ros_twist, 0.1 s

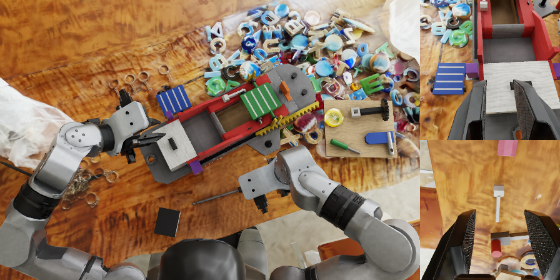R 218 -140 61, -1 1 -100, 92 39 0, 42. L 296 104 152, 33 -70 -63, -90 -43 1, 22. Camera 117 -2 846, 23 1 -97, 4 -100 0

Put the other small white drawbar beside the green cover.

right_twist: {linear: {x: -0.001, y: 0.001, z: -0.005}, angular: {x: 0.00, y: 0.00, z: 0.00}}
right_gripper: {position: 0.042}
left_twist: {linear: {x: 0.000, y: 0.000, z: 0.000}, angular: {x: 0.00, y: 0.00, z: 0.00}}
left_gripper: {position: 0.022}
